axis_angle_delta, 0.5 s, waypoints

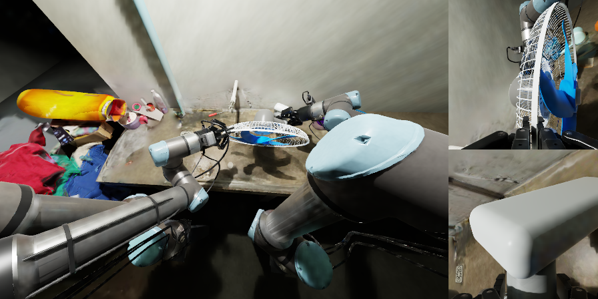R 635 -278 175, 29 65 -70, -6 -72 -69, 62. L 445 3 310, 61 -72 -33, -69 -28 -66, 10. Camera 91 -16 746, 50 8 -86, 8 -100 -5

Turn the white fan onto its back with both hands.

right position: 0.0 -0.2 0.3; rotation: -0.84 0.27 -0.48 1.7; gripper: 2.3
left position: 0.6 0.3 -0.6; rotation: -0.65 0.53 -0.54 1.8; gripper: 0.0
